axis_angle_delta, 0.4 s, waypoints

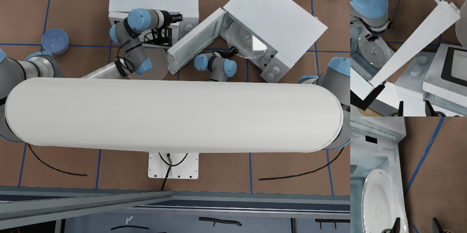R 541 -313 41, 44 -60 -67, -40 54 -74, 57. L 574 5 330, 51 -46 -73, 13 88 -46, 40. Camera -167 -12 1445, 24 1 -97, 2 -100 -1

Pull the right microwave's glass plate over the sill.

right position: -1.1 1.0 -0.1; rotation: 0.65 0.75 -0.10 0.3; gripper: 5.6
left position: 0.0 0.0 0.0; rotation: -0.78 0.30 0.55 0.1; gripper: 3.9
